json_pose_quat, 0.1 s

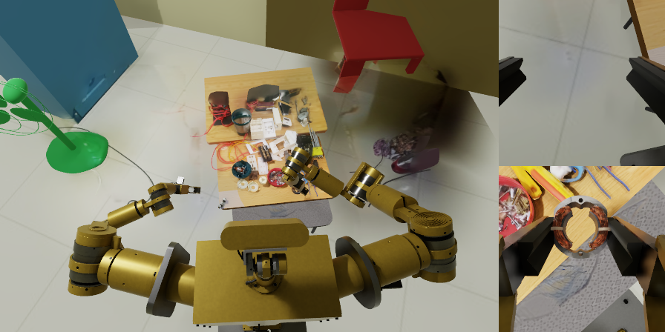R 436 -204 129, 26 -22 -94, -64 -77 0, 46. L 474 329 108, 42 -11 -90, -19 -98 3, 91. Camera -156 23 1404, 50 0 -87, -4 -100 -2
{"right": {"position": [0.436, -0.204, 0.129], "rotation": [0.060, 0.925, -0.337, 0.165], "gripper": 0.046}, "left": {"position": [0.474, 0.329, 0.108], "rotation": [0.037, 0.970, -0.088, 0.222], "gripper": 0.091}}

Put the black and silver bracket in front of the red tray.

{"right": {"position": [0.436, -0.201, 0.128], "rotation": [0.056, 0.926, -0.335, 0.165], "gripper": 0.036}, "left": {"position": [0.458, 0.276, 0.080], "rotation": [0.057, 0.949, -0.165, 0.263]}}
